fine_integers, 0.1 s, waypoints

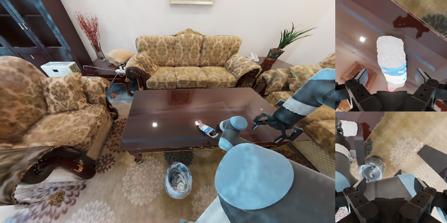R 434 -85 865, -13 14 -98, -76 -65 0, 85. L 629 -1 611, 42 -2 -91, -50 83 -25, 84. Camera 208 405 1285, 69 -4 -72, -5 -100 1
43398,-8509,86530,-27679,12856,2721,8465,62868,-56,61065,-7981,26011,-2018,8434

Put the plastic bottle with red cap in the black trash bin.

43395,-8500,86517,-27704,12876,2664,8453,63122,-97,60585,-7985,26002,-1994,8452
